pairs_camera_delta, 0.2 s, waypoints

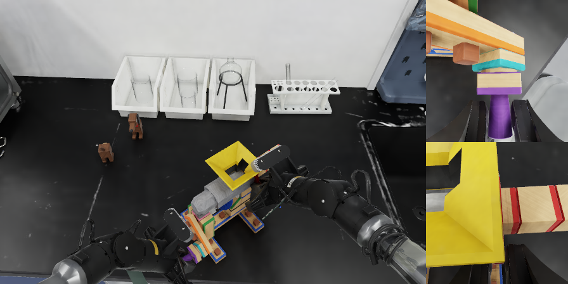R 109 98 708, -41 3 91, 80 -47 38, 9. L -63 264 686, 49 38 79, 59 52 -62, 17. Camera 766, 0 -65 -76

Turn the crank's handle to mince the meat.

R: rotation rx=+0.0 ry=-0.1 rz=+0.0 grip=-9 | L: position x=-10 y=+2 z=+20 rotation rx=-0.5 ry=-0.4 rz=+0.3 grip=-4
